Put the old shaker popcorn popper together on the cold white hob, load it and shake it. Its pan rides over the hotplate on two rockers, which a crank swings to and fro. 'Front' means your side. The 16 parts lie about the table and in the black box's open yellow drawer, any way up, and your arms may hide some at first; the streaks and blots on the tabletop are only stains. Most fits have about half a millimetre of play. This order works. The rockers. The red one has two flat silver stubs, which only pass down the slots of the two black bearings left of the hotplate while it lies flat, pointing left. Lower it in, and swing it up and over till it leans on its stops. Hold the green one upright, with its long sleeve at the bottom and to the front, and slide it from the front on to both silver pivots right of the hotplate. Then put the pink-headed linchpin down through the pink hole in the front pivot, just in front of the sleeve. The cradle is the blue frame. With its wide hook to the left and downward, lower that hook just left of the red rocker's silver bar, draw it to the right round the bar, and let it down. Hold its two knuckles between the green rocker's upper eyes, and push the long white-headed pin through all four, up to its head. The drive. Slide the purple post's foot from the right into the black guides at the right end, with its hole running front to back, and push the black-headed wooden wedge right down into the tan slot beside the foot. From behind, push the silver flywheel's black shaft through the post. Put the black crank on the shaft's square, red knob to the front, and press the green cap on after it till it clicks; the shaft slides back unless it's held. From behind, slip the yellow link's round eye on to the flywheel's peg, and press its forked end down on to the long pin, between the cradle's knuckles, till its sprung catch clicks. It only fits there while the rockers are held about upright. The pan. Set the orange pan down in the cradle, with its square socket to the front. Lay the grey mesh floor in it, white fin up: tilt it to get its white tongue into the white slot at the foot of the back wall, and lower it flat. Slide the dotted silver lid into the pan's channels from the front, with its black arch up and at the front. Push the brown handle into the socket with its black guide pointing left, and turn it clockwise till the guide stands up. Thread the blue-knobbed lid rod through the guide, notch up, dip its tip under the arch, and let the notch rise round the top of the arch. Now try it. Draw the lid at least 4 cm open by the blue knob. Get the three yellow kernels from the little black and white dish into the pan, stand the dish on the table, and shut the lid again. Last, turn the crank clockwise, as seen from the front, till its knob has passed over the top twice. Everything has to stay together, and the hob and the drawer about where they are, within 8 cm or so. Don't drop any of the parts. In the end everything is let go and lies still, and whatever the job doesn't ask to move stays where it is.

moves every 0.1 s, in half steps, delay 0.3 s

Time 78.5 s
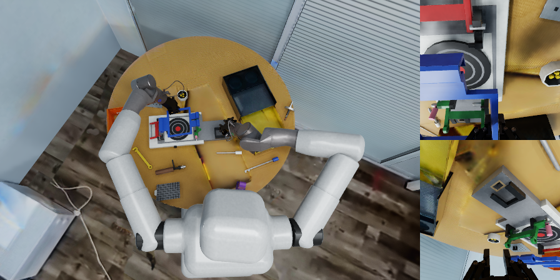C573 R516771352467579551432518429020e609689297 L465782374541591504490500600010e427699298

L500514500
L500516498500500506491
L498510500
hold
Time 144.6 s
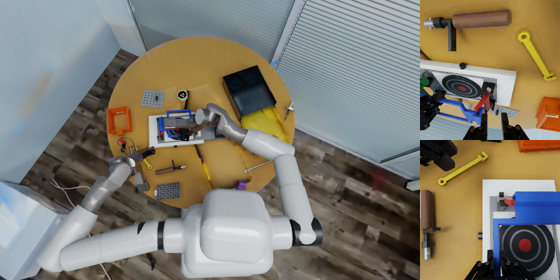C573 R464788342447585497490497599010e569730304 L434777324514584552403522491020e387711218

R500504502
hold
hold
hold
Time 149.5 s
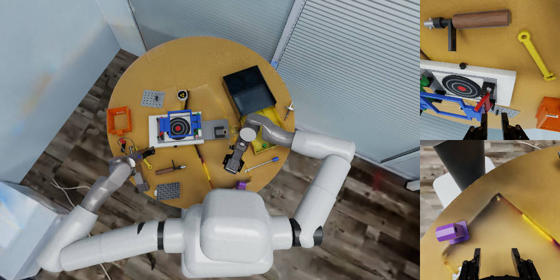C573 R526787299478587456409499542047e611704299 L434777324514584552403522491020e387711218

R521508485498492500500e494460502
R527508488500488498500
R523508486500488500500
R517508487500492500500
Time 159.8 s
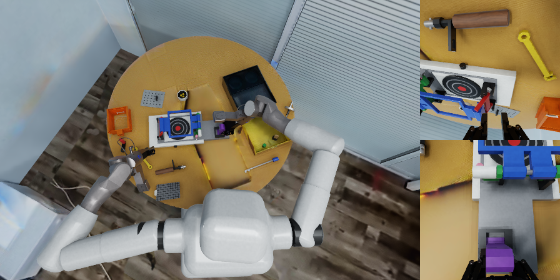C573 R516796353450587495489500599030e600704304 L434777324514584552403522491020e387711218

R494500500
hold
hold
hold
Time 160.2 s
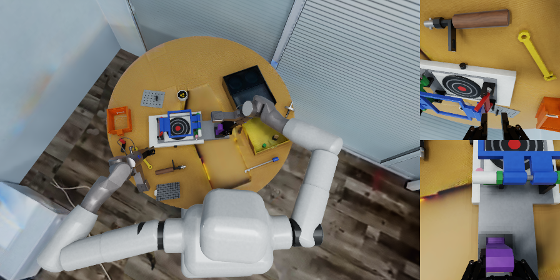C573 R515796353450587495489500599030e599704304 L434777324514584552403522491020e387711218

R498500500500502500514
R498500500500502500509
R498500500500500500507
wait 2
R504500500
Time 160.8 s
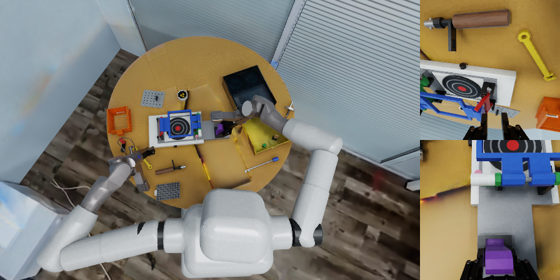C573 R514796353450586495490500599038e599704304 L434777324514584552403522491020e387711218

R504500498
R504500500
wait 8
R510486501
R520470501
R538462505500504496500
R552462504501506492500
R564470502499508488500
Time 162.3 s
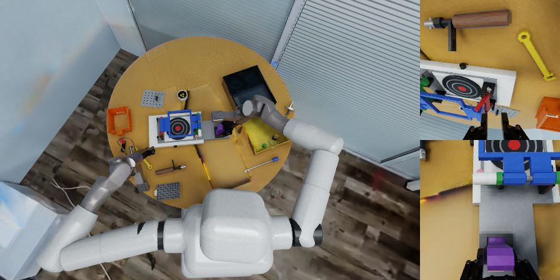C573 R515795352450587494489500599038e600704304 L434777324514584552403522491020e387711218

R570476501499510484500
R560484500501510486500
R558488498501510486500e531492480
R566494497499510484500e533494480
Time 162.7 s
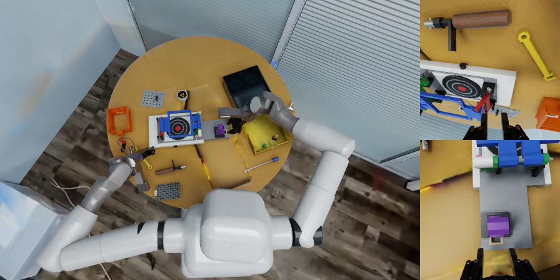C573 R527788353457590496494502600038e606698301 L434777324514584552403522491020e387711218

R564492497499512486500
R568496497499512486495
R573498495499512484495
R571500493499512484500
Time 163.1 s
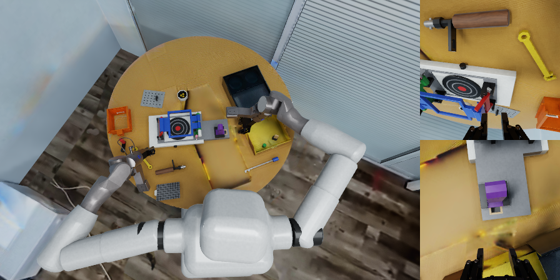C573 R540787352467594499502502600038e612695297 L434777324514584552403522491020e387711218

R567500493499512486500
R571502491499514486500
R569504491499514486500
R567506491499514486500e525506480
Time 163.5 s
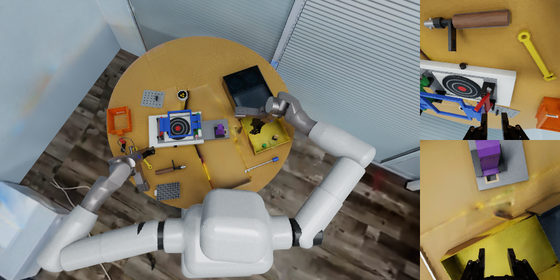C573 R553786351477597500510502599034e616692294 L434777324514584552403522491020e387711218

R567508491499514486500e525510480
R559510488497512488500
R537508491498506494500
R531506492498506494500
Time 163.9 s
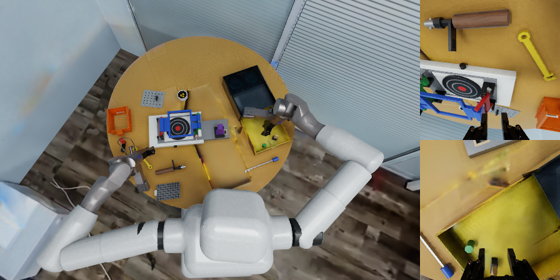C573 R569787350489599501522501598034e621691289 L434777324514584552403522491020e387711218

R530508494498506494500
R528508494500506494500
R525506494500506496500
R520506495500504496500
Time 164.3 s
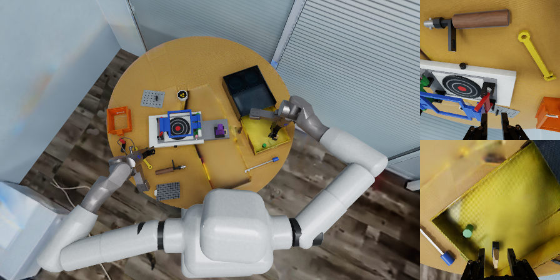C573 R577789348495600500527501596034e624692287 L434777324514584552403522491020e387711218

R516504499500504496500e508512495
R514504499e508512497
R510506495498502498500
R512506495498502498500
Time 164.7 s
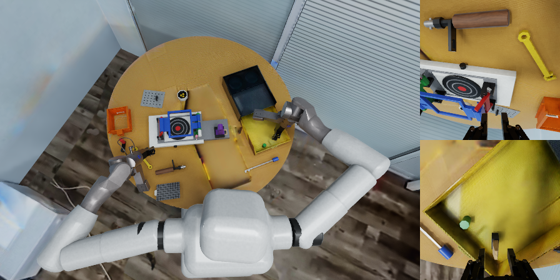C573 R582790347498600500531500595034e625692285 L434777324514584552403522491020e387711218

R510504497500502498500
R506502500
hold
hold
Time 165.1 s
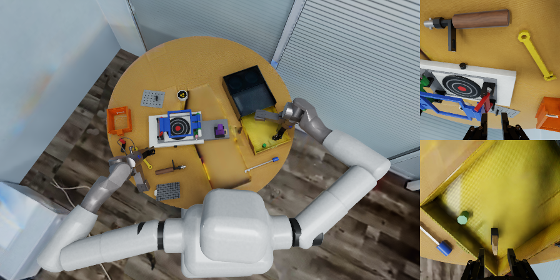C573 R585791346500600500532500595034e626693285 L434777324514584552403522491020e387711218

hold
R500516500502502500490
R500528498502502500490
R498532494502502500494
R496520496
R496516496
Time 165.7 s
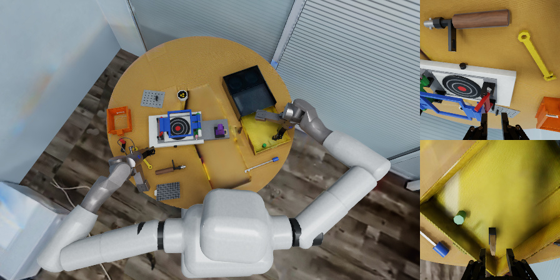C573 R586793347500600501534499594028e627694285 L434777324514584552403522491020e387711218

R498516498
R498516500
R498514500
R498514502500500502491
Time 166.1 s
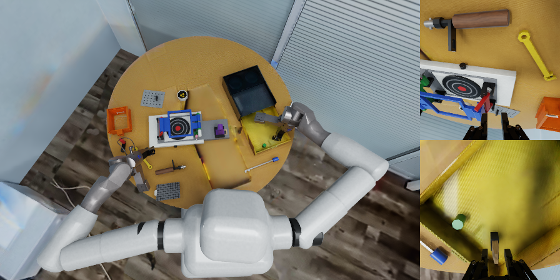C573 R586797346501600502534498594025e627697285 L434777324514584552403522491020e387711218

R498516502500500502491
R498512502500500500494
R496506500500498500483
R496500502500498500484
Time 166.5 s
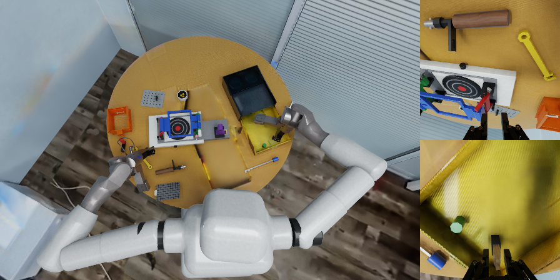C573 R586800346500600502534498594022e627698285 L434777324514584552403522491020e387711218

R498500502500500500492
R498500500500500500492
R498500500500500500492
hold
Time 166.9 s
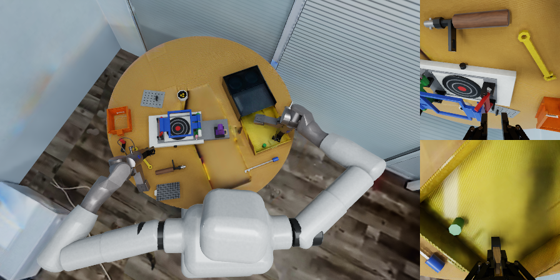C573 R586801346500600502534498594010e627698285 L434777324514584552403522491020e387711219

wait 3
R494482502500500504492 L523492512491500487500
R490464501500500506492 L548486523482500475500
R479454507499502516491 L551478538480500473506
R471456508498506522491 L549480540480498473506
R465462514496508528491 L549480540480498473507
R457466513494508534491 L551482538480500473500
R455470515493508536492 L551482538480500473500
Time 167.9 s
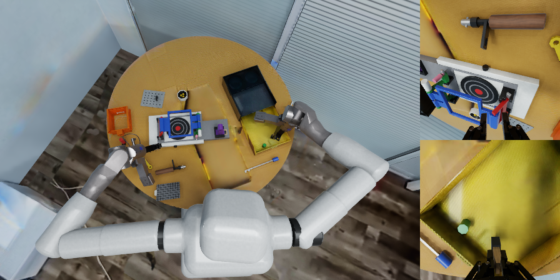C573 R582795346493600501535502594010e628697284 L444775327530587540408538487023e385708230

R455474513493508538491 L554484536480500473500
R453474513495508538491 L552486534480498473505
R455474513493510536491 L552488534478498472505
R455472511493508536491 L552488534478500472506
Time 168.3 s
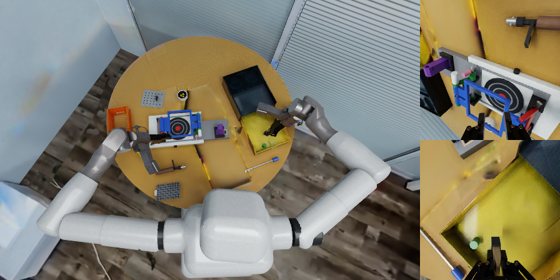C573 R574789348472596498537513592010e629698283 L454771333546584529417552480028e386703244

R455474513493508536491e502532500 L554488534478500472500e523510566
R455474513493508538491e502536500 L554488534478500472505e526518564
R453474511493508538491 L556486534478498470500
R455476511491508535491 L554488536478498472505
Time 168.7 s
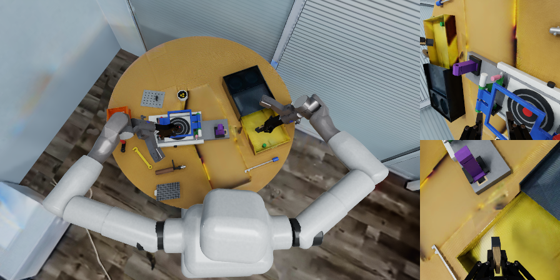C573 R562782350445583496536529589010e629702283 L468766340565574515431566470034e391701259

R453474511491508535491 L554488536480500473500
R453476511493508538491 L554490534480500473505
R453476511493508538491 L554490534478498470500
R453476511493508536491 L554492532478500472500
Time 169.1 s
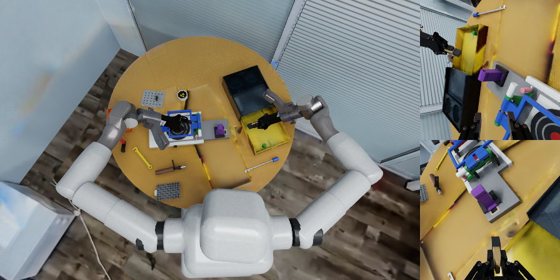C573 R551776353424565496532543585010e629708283 L480762347580560505447574458040e397703272

R449474510493506536491 L554494532478500472500e549544550
R451476509493506536491 L554492534478500472500e551552546
R451476509491508535491 L556488534478498470500
R451476509491508537491 L556488534478498472500
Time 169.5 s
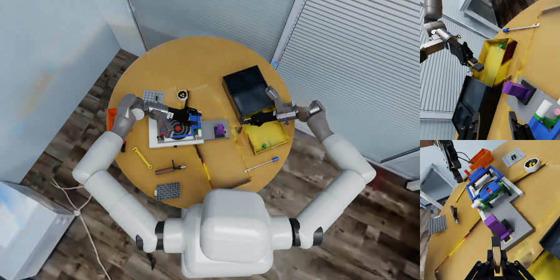C573 R541770355410543498523554581010e627714285 L492758353591541497464576447044e406708284

R453478509493506536491 L554490532480500475500
R472490504497502520491 L533498520489500485500e541548517
R474488504497504520491e486534501 L511504509e512536501
R471480510496506524491e484538499 L500496506
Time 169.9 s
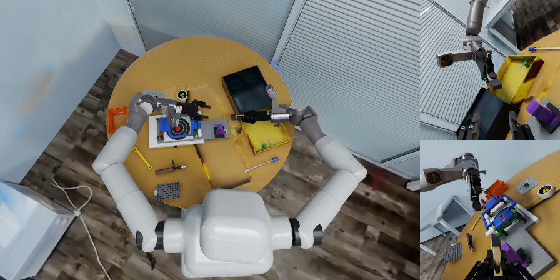C573 R532764357402520501514562578010e624720286 L502755359597522493479573436044e416715291

R470486506494504524491 L498496504
R484494503497502514491
R488494503499502510491
R488490505499502512491
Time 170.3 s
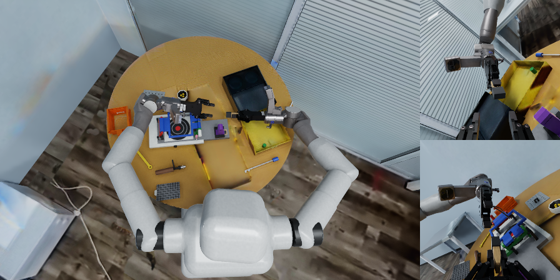C573 R525760359400502504504566575010e621727287 L506754361598515492483571432044e421722293

R484490503497502512491 Le498514496
R486494503497502510491 Le498516494
R488494503499502510491
R488492503499502510491
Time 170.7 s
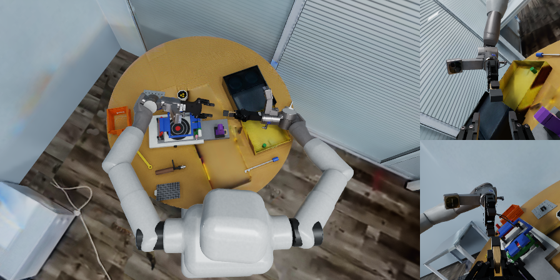C573 R522758359400493506500567574010e618730288 L506754361598516492483571432044e421722293

R488492503499502510491
R494496502
hold
hold
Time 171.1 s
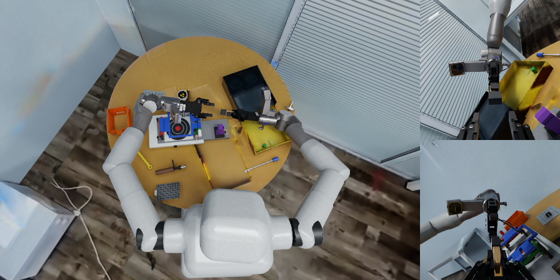C573 R520757360401487507496568573010e617732288 L506754362598515492483572432044e421724293

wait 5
L516502497500500498493
L528504496500502498493
L533504492500502498495
L520502497
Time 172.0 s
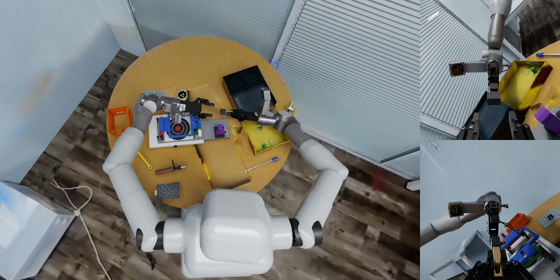C573 R519757360401485507495568573010e616733288 L506754362599515492484572432043e421724293

L516502495e506518498
L516502497e508520499
L520496495500502496500
L518498497
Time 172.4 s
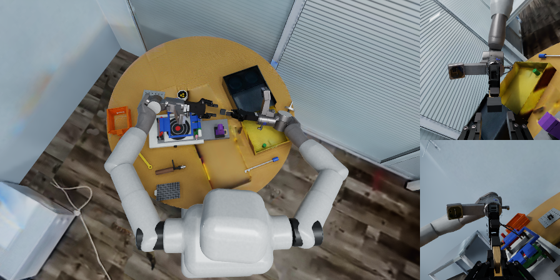C573 R519757360401485507495568573010e616733288 L510755361599515492483572432037e422725293

L516502499502500498492
L516500499500500498492
L512500497500502498494
L508498497500502500469e504514498
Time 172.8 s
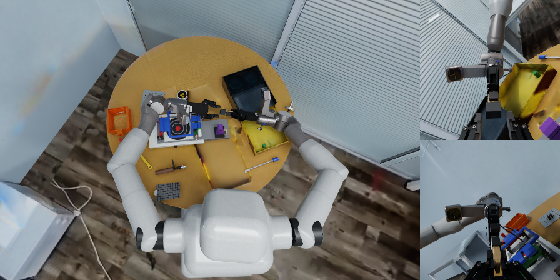C573 R519757360401485507495568573010e616733288 L514755361599514492484572433036e423727293

L502500500500500500470e500512496
L502498500500500498477
L502498500500500500477
L502498500500500500477
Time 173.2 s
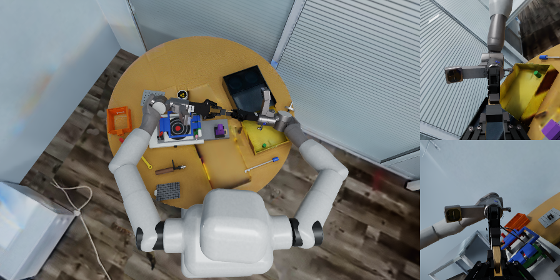C573 R519757360401485507495568573010e616733288 L515756361599514491483572433023e424728293

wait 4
R500500500500500500514
R500500500500500500511
R500500500500500500509
hold
hold
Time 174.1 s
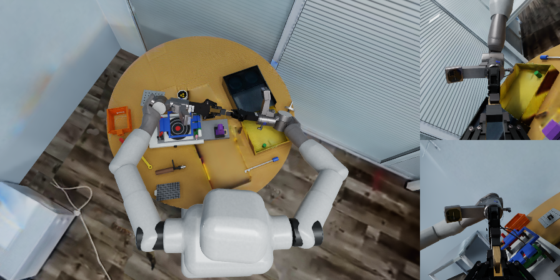C573 R519757360401485508495568573015e616733288 L515755361599514491484572433023e424729293

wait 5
R520504497
R542506495
R557512486
R556514472
R550510451 L512474501491498507490
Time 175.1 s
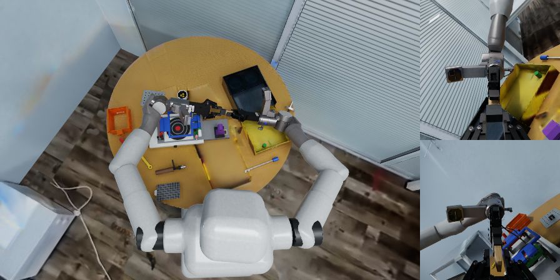C573 R521756359402484507494568573020e617733288 L515755361599514491484572433023e424729293

R546506441 L524448502481496517490
R534506450e539500453 L522442500485498515490e486468501
R532506450e538500451 L518456497489498515490e492472503
R532502442 L520462501485496517490
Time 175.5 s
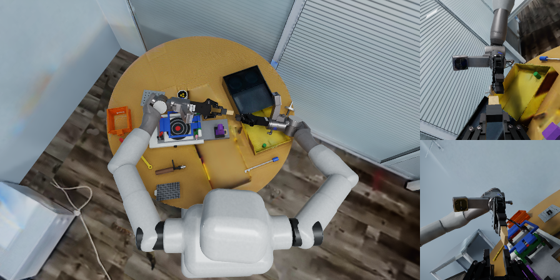C573 R531757353402484507495568573020e624731281 L517753361598518492482568429023e423727293

R536504438 L520460501485498517490
R534504438 L520470497487498517490
R535506434 L520480497487496519490
R533506436 L518484495487496519490
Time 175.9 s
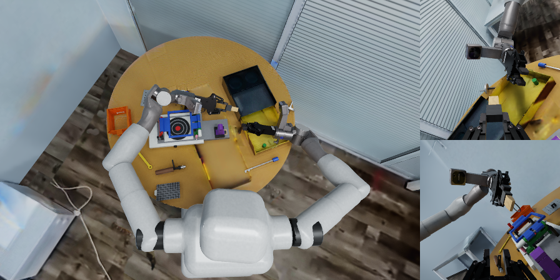C573 R538758342402484507495568573020e632730272 L521745361595529491476556421023e421720294

R521506463 L518488495484494525490
R507504486 L521492493482492529490
L521494491484492531490
L519502491484492533490
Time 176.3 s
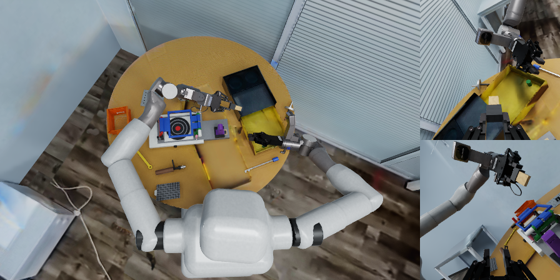C573 R544758331402484508495568573020e638726264 L525741361592539490472546416023e423714296

L515510491486492533490
Re501508492 L511516493488490533490
Re501508492 L504524494490488533490
L504528494490488533490e533452508
